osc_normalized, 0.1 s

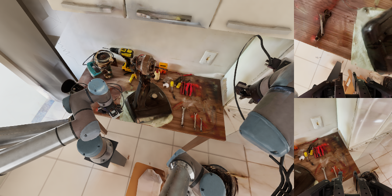R 310 -296 497, 43 -19 -88, -35 -94 3, 27. L 216 300 145, 1 2 -100, 45 -89 -1, 25. Camera -42 -6 911, 49 15 -86, 31 -95 1

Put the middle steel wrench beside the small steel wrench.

[0.000, 0.000, 0.000, 0.000, 0.000, 0.000, 0.37, 0.092, 0.143, -0.006, 0.002, 0.001, 0.018, 0.44]
